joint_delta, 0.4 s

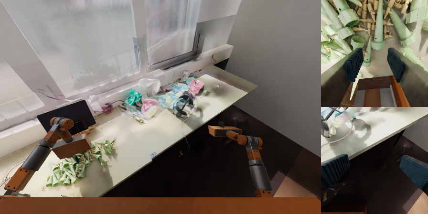R joints 111 -79 -85 -78 15 52 -8, 605 -389 99, 74 0 -67, -1 -100 -1, 88. L joints -103 -70 103 -95 -32 112 -40, 390 465 74, -20 -10 -98, 38 -92 1, 41. Torso joints 267. Base. Camera 59 -1 841, 71 0 -71, 0 -100 0

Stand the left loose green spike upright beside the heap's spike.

L500493513529517461515501 B500500500
